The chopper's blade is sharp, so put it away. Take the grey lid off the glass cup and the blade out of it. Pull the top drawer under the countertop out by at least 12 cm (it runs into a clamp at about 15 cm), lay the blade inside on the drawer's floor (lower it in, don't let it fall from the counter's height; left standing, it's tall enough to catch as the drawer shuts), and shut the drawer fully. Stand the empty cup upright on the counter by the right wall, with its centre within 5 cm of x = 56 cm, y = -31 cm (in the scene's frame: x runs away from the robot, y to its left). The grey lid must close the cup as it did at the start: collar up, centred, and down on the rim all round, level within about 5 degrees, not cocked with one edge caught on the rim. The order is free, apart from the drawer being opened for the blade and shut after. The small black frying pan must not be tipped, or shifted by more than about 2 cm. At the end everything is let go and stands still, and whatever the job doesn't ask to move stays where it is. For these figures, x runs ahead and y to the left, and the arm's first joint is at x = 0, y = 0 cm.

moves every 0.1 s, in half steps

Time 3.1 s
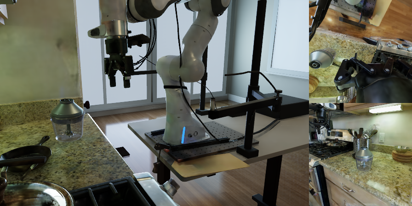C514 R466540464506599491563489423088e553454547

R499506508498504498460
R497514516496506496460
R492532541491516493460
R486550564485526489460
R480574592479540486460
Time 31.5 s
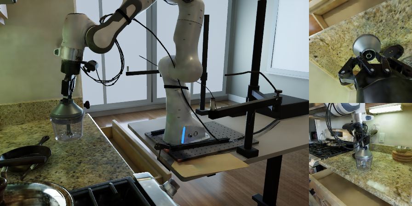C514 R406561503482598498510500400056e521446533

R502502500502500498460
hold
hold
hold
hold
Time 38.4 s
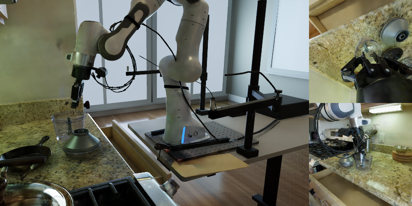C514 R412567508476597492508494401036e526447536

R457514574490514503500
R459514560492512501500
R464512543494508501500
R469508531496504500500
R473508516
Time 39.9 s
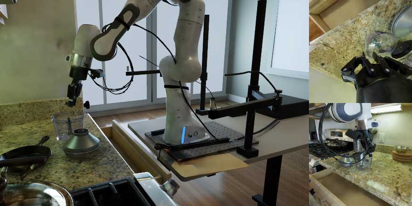C514 R405569519474596490502490400036e521447536

R504498498
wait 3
R504498500
R504498500
R504498500
R504498500
R504498500
R504506500
R504516500
R506534501
R506552501
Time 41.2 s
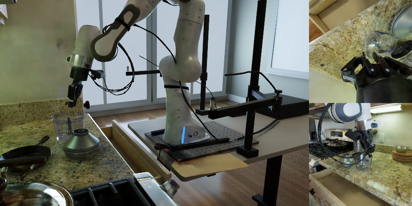C514 R406570519473596489501489401036e520447536

R504560504
R503564506
R498552504
R496540504
R494526505
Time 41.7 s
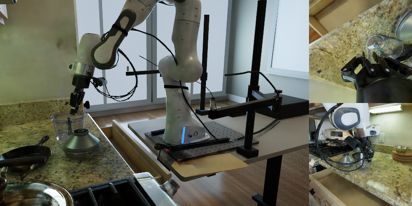C514 R407578519474596489501489401036e515447534

R494518503
R494512503
R496510502
R496508502
R496508502
R496508502
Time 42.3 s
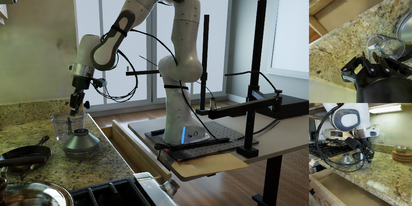C514 R407579520474596489501489401036e514447533

R496506502
R496504500
R496502500
R496498500
R496498500
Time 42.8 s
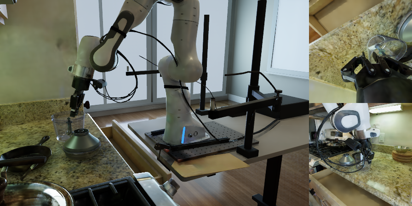C514 R406580520474596490501490401036e512447533

R498498500
hold
hold
hold
R500500500500500498464
R500500500500500498464
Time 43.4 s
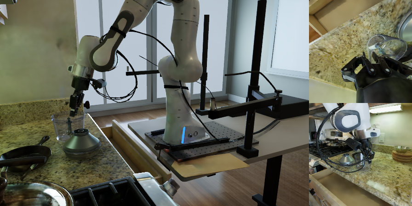C514 R406580520474596490501490401029e512447533

R500500500500500498467
R502500500500500498476
R502500500500500498485
R504500500500500498495
hold
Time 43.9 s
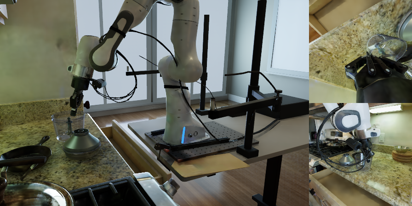C514 R406580520474596490501490401005e512447532

hold
hold
hold
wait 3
R502492500
R504484500
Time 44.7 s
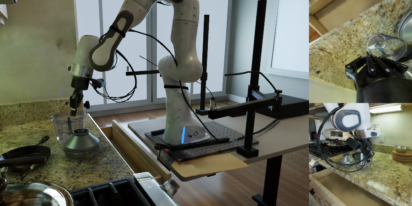C514 R406580520475596490501490401005e513447533

R500460502500504500496
R497436506500506502496
R484416520500514504496
R471404533499520506496
R453418555499530506496
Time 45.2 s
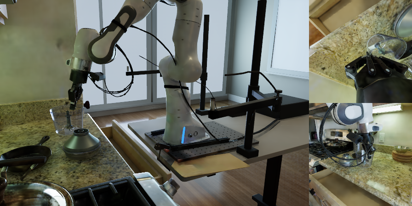C514 R404572522476597490496489401005e517447535

R438436574501536506496
R418460596503546506496
R402478613502552504496
R393492622504554504496
R387502623502556502496
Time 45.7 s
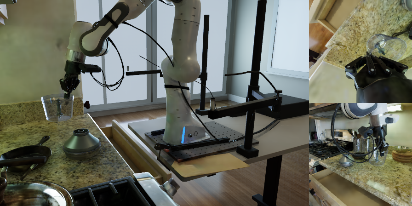C514 R394565538472596495472487405005e514447534

R391512608502552502496
R398518596500548502496
R414536574500540502496
R427550561500534502496
R444556541502526502496
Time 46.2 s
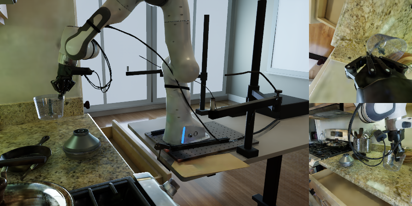C514 R380571555474596503447488416005e496451530

R454558528502520504496
R463544517503514506496
R469532511503510508496
R472518507503508510496
R474510504501506510496
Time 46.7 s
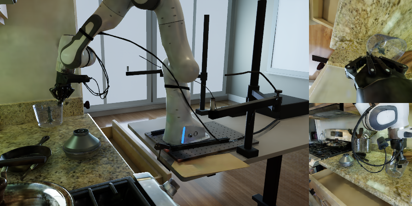C514 R378580558475597505442489420005e488454527

R476502500501506510496
R478496500501504508496
R480496500501502508496
R480496500501502508496
R480496500501502508496
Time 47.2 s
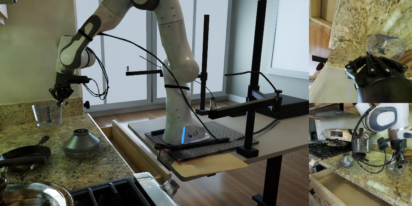C514 R377580558474596505441488420005e487455527

R482496502501502506496
R488498503
R494498503
hold
hold
